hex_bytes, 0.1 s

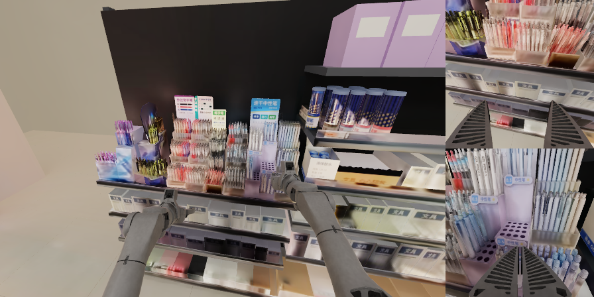R 260 520 760, -1 39 92, 100 0 1, 5. L -204 634 640, 0 64 77, 100 0 0, 119. Base. Camera 678, 0 44 90, 100 0 0

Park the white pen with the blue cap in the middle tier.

8FB7FA79E800800800FE4800800800800800800025800800800
